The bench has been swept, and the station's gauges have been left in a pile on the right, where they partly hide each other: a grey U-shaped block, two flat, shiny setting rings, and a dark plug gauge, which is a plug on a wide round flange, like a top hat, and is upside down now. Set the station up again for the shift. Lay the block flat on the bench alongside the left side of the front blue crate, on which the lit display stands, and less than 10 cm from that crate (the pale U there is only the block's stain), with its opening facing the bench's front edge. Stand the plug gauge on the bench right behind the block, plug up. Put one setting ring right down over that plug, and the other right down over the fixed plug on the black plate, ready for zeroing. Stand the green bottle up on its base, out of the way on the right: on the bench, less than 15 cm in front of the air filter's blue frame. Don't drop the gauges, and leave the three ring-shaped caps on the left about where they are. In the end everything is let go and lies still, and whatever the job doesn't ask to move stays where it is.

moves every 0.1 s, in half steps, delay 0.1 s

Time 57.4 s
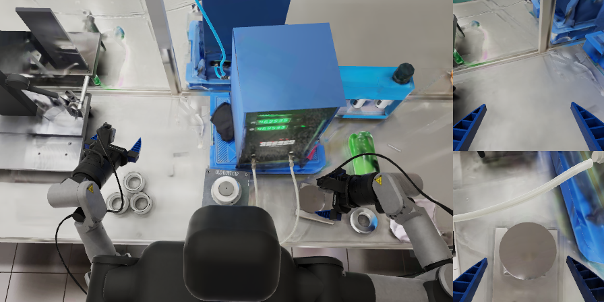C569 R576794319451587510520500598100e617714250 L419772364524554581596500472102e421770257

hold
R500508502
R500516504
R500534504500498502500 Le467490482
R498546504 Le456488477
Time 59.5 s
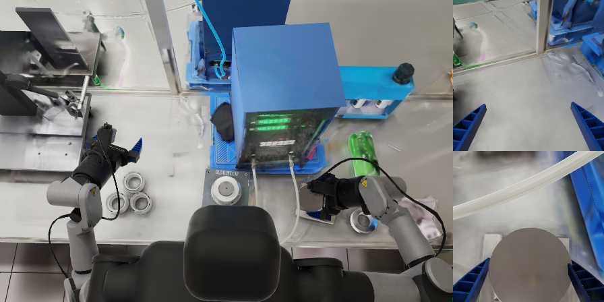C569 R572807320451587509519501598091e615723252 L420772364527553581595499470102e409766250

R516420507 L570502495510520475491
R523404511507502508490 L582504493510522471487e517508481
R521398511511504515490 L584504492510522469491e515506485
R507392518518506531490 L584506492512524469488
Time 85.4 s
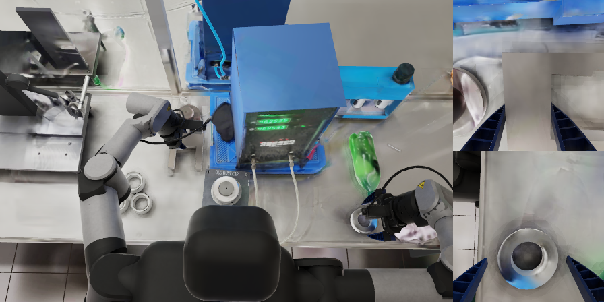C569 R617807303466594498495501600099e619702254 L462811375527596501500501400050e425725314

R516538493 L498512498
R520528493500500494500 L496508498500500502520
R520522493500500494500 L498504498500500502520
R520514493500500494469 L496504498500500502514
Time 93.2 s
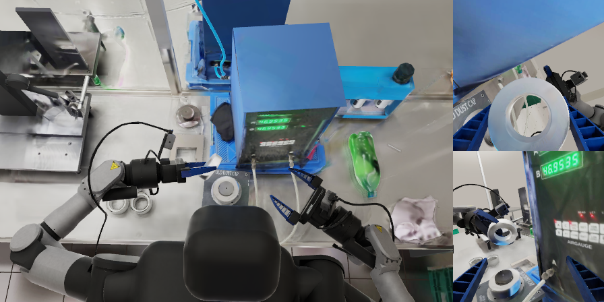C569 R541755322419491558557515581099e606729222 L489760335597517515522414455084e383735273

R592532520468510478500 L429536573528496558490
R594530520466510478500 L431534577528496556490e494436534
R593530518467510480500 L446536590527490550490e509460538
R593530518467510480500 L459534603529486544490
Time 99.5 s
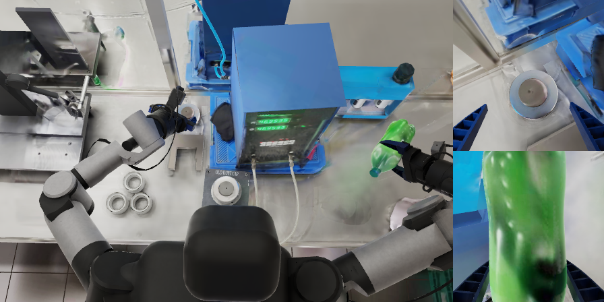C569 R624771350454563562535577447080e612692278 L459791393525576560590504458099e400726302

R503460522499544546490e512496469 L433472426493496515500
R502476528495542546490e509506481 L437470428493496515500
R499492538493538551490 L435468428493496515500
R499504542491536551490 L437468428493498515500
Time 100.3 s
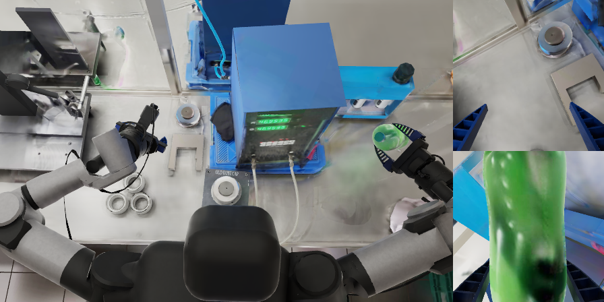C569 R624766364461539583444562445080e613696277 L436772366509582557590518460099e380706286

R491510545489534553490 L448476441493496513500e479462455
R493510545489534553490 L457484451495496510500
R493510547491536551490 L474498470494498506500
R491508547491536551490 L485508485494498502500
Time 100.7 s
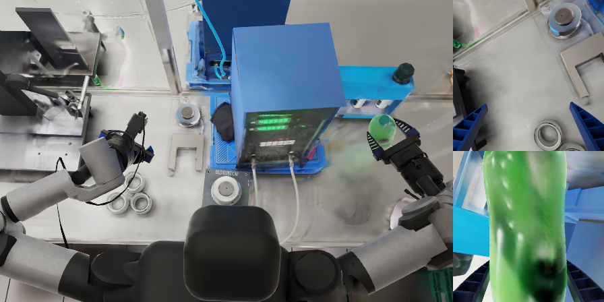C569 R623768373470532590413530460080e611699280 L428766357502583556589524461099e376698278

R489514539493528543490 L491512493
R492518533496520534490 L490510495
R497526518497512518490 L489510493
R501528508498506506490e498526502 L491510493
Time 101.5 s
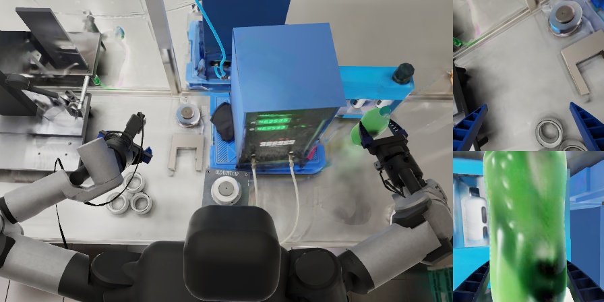C569 R621775381480530593402499479080e610703282 L427765356502583555589524460099e376697277

R502496502 L491512493
R500496502 L491512493
R502496502 L494510494
R502496504 L496506496
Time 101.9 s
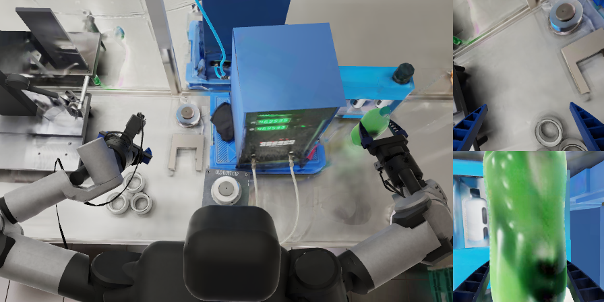C569 R621775381480530593402499479080e610704282 L427766356502584554589524461099e376697277

R502496504 L498504498
R502496502 L500504498
R502496502 L500504498
R502496502 L498504498
R502496502
R502496502
R502496502
R502496502
R502498502
R502498502
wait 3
R502504500
R502510498
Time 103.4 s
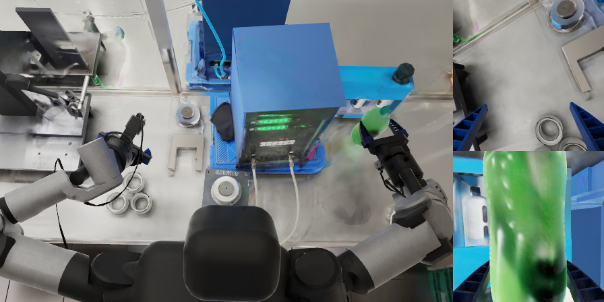C569 R622775381480530593402500479080e610704283 L426767355501584554589524461099e376697277

R500520498
R502526498
R500528498
R500524498500498498490
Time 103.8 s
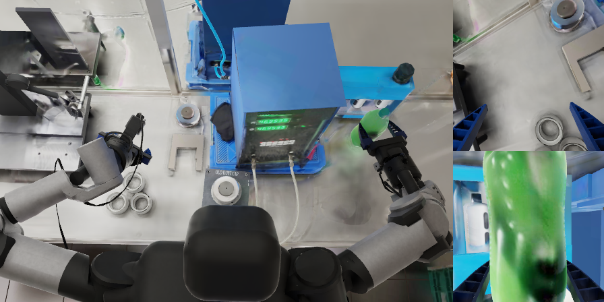C569 R622778381480530593402500479080e609707283 L426767355501584554589524461099e376697277

R500516500
R500510500
R500506498500500500523
R500504498500500502523
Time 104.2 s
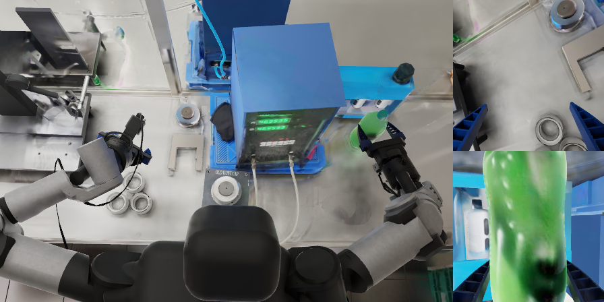C569 R622781381479529593402501478083e608711284 L426767355501584554589524461099e376697277

R500504498498500500517
R500506498
R501500486
R506494474
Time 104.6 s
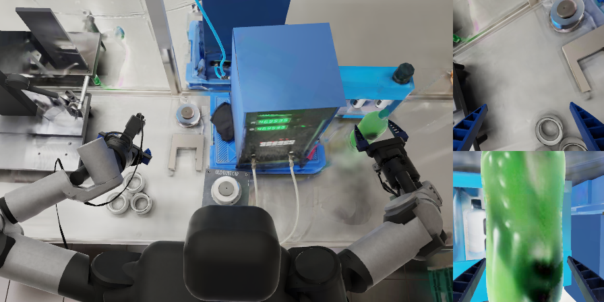C569 R622781381479529593402501478102e608710284 L426767355501584554589524461099e376697277

R513484449
R514476433
R519472425500502502500
R517470425
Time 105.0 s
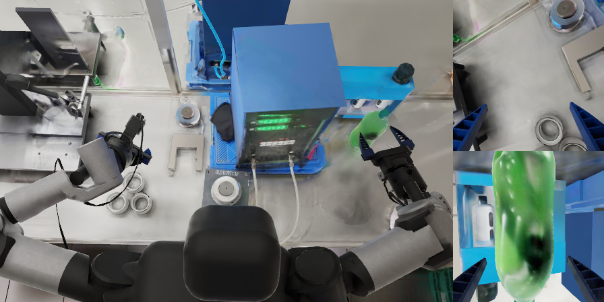C569 R624776371479529593402501478102e612704278 L426767355501584554589524461099e376697277

R512480441
R509486457
R503494478
R503502490
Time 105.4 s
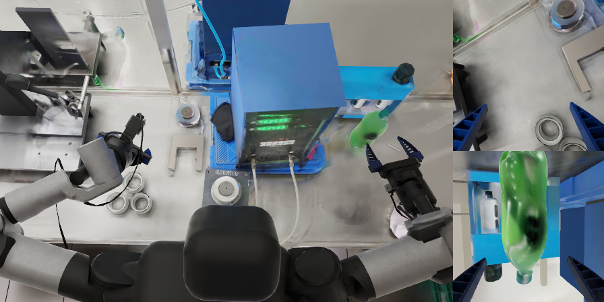C569 R627772360480529594402500479102e615698272 L426767355501584554589524461099e376697277

R498504496
R500504496
R500504498
R500504498
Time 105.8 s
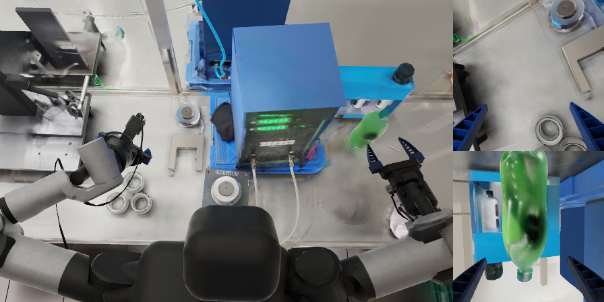C569 R626772360479529594402500478102e615697271 L426767355501584554589524461099e376697277

R500504498
R500506496
R500506496
R500504498
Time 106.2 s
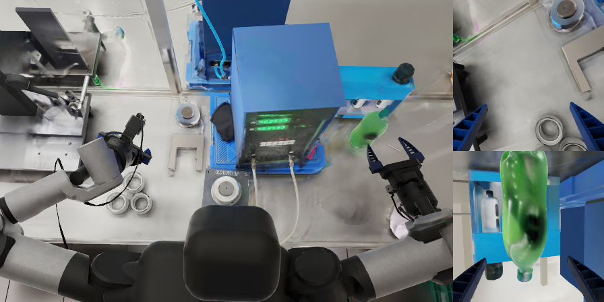C569 R626772360479529594402500478102e615697271 L426767355501584554589524461099e376697277

R500504498
R500504498
R500504498
R500504498
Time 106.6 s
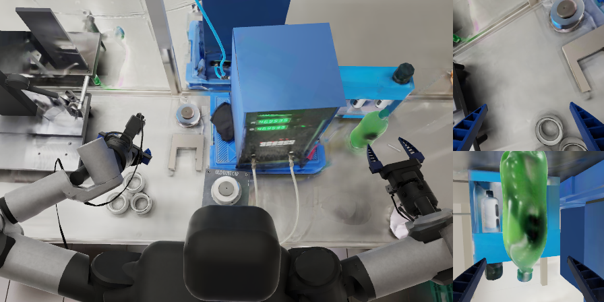C569 R626772360479529594402500478102e615697271 L426767355501584554589524461099e376697277

done
